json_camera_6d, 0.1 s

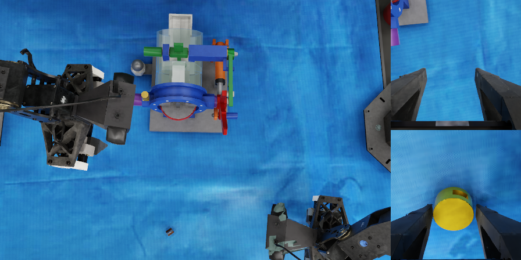R 233 212 768, -3 21 98, 13 -97 21, 36. L -148 0 627, 31 25 92, -11 97 -22, 39. Camera 809, 2 -21 -98
{"right": {"position": [0.233, 0.212, 0.768], "rotation": [-0.991, -0.135, 0.003, 0.133, -0.968, 0.212], "gripper": 0.036}, "left": {"position": [-0.148, 0.000, 0.627], "rotation": [0.945, 0.035, -0.325, -0.113, 0.968, -0.225], "gripper": 0.039}}

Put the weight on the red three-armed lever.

{"right": {"position": [0.233, 0.212, 0.768], "rotation": [-0.991, -0.137, 0.004, 0.135, -0.968, 0.212], "gripper": 0.000}, "left": {"position": [-0.148, 0.000, 0.627], "rotation": [0.945, 0.035, -0.325, -0.113, 0.968, -0.225], "gripper": 0.039}}
